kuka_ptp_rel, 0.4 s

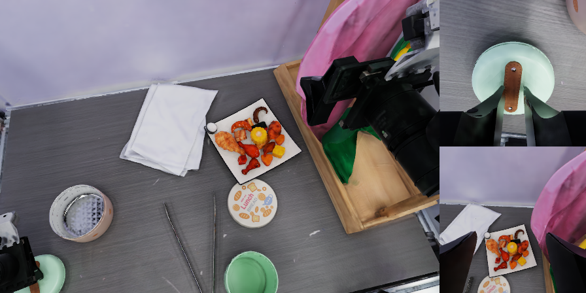R joints 20 73 96 -32 16 4, 366 -219 453, 99 7 -15, 6 -100 -3, 88. L joints 23 86 54 -42 3 16, 252 415 59, 27 5 -96, 13 -99 -2, 20. Camera 147 2 769, 42 -10 -90, -22 -98 0

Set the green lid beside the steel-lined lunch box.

R: PTP_REL {A1 -2.03, A2 0.91, A3 -16.47, A4 10.41, A5 -5.88, A6 -1.47}
L: PTP_REL {A1 0.01, A2 0.67, A3 -2.55, A4 1.84, A5 -0.16, A6 -0.37}
L: GRIP(0.0)
